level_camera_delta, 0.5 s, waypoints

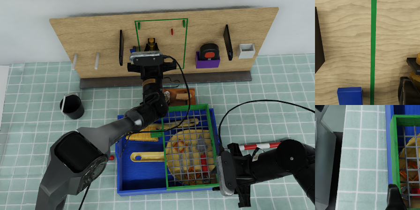R 121 696 135, -56 83 -3, -6 -1 100, 34. L -44 668 531, -3 7 100, 100 1 3, 19. Camera 858, -4 89 45, 100 4 0

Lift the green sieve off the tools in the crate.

R458564497500501500501 L500497500501500500481
